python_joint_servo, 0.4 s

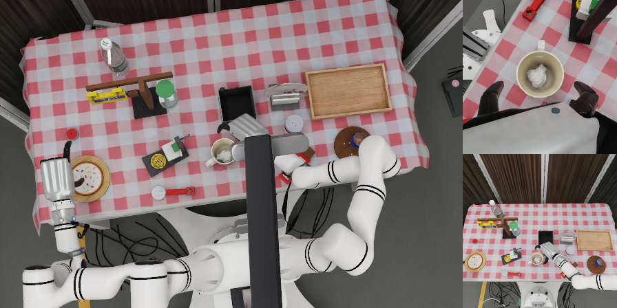R joints 54 -89 15 -104 -33 45 -37, 355 -7 110, -25 44 -87, 87 49 0, 97, tips 4 44 129, 4 157 137, -8 89 82, -26 88 79, -46 93 78. L joints -7 -68 -3 -88 82 87 5, 353 436 215, 53 -25 -81, 85 9 52, 103, tips -4 36 131, -5 155 139, 9 85 83, 27 86 78, 45 93 75. Camera 37 37 1814, 17 -2 -99, -14 -99 0
right.servo_j([0.947, -1.560, 0.268, -1.810, -0.578, 0.786, -0.653])
right.gripper.move(0.097)
right.move_thumb(0.004, 0.044, 0.129)
right.move_index(0.004, 0.157, 0.137)
right.move_middle(-0.008, 0.089, 0.082)
right.move_ring(-0.026, 0.088, 0.079)
right.move_little(-0.046, 0.093, 0.078)
left.servo_j([-0.115, -1.182, -0.056, -1.541, 1.439, 1.512, 0.094])
left.gripper.move(0.103)
left.move_thumb(-0.004, 0.036, 0.131)
left.move_index(-0.005, 0.155, 0.139)
left.move_middle(0.009, 0.085, 0.083)
left.move_ring(0.027, 0.086, 0.078)
left.move_little(0.045, 0.093, 0.075)

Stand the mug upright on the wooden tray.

right.servo_j([0.934, -1.620, 0.254, -1.776, -0.605, 0.818, -0.660])
right.gripper.move(0.103)
right.move_thumb(0.004, 0.045, 0.130)
